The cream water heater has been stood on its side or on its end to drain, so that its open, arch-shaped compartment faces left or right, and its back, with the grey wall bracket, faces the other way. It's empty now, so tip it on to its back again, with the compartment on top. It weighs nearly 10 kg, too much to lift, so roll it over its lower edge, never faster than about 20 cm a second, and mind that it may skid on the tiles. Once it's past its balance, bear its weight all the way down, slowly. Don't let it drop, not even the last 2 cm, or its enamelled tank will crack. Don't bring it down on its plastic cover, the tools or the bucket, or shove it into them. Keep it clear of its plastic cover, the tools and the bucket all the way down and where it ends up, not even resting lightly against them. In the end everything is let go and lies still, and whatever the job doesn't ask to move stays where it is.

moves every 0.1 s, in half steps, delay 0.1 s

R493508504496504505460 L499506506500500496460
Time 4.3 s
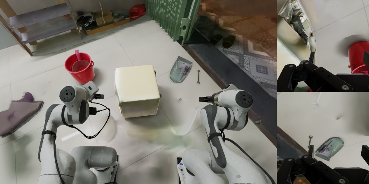C559 R607712363504588547400503502088e585667214 L427714370501589546400499505088e433667220

R488518510490508511460 L497510509498502489460
R477530520484514520460 L495518518496504483460
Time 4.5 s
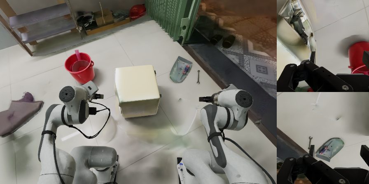C559 R606714364502590544400499505076e585665217 L427715371504589546400502505076e432666222

R471534526480520525460 L494520523496504479460
R469538525480520525460 L493522526495504477460
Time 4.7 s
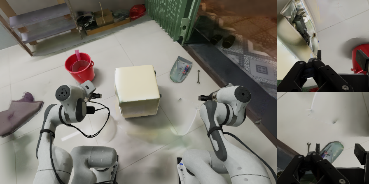C559 R603718366496593538401490514058e586660222 L426717373512589544401510506056e429663225

R469536525480520525460 L493522526495504477460
R468536523480520525460 L495522525496504479460
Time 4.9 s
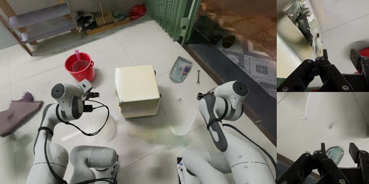C559 R600723369490594532404482522040e587655229 L425720375520589542402518507037e426660228

R468536523480518525461 L495522525496504479464
R468536523480518527470 L495522525495504477473
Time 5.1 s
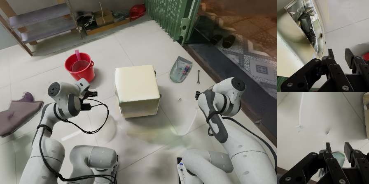C559 R597727371484595525408476531021e589650236 L425722377527588540404526508017e423658233

R466536522480520527479 L493522526495504477483
R466534522481520526488 L496522527496504479493
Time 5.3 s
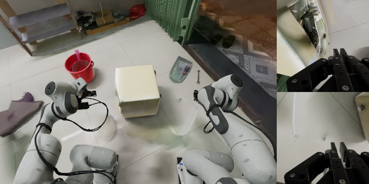C559 R593731373475595520414469540003e590647243 L424725380535586538406534508000e419655237

R465536523481520526500 L496522524496504479500
R465536523481520526500 L496522524495504477500
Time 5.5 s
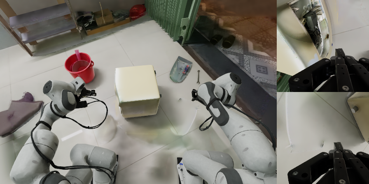C559 R589735375468593515421464549000e592644250 L424727382542583536409541509000e416653242

R465534523480518525500 L495522525495504477500
R461534521480518525500 L496522527496504479500
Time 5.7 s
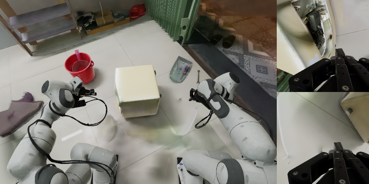C559 R586739377460591511428461557000e593642256 L423730385549580534413549509000e413652247

R463534519480520527500 L497522525496504479500
R463534519480520527500 L499524524495504477500
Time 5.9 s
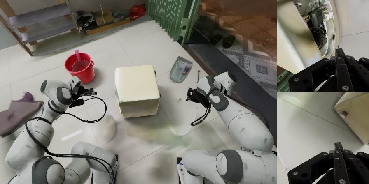C559 R582743379452587508437460566000e594641263 L423732387555577532418556509000e410650253

R464532521481520526500 L497524525495504477500
R461532521481520526500 L497524525496504479500
